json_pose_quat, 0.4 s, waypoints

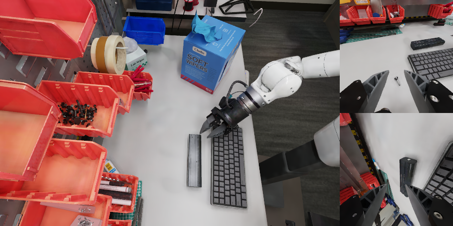R 516 42 105, 65 45 -61, -69 3 -72, 43. L 374 344 91, 76 -17 -63, -21 -98 1, 34. Camera 623 288 731, 5 -45 -89, -99 -11 0
{"right": {"position": [0.516, 0.042, 0.105], "rotation": [0.424, -0.687, 0.578, -0.119], "gripper": 0.043}, "left": {"position": [0.374, 0.344, 0.091], "rotation": [0.049, 0.898, -0.096, 0.427], "gripper": 0.034}}

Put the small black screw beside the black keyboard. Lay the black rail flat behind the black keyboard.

{"right": {"position": [0.514, 0.040, 0.106], "rotation": [0.428, -0.686, 0.577, -0.116]}, "left": {"position": [0.374, 0.345, 0.095], "rotation": [0.048, 0.897, -0.097, 0.428], "gripper": 0.035}}
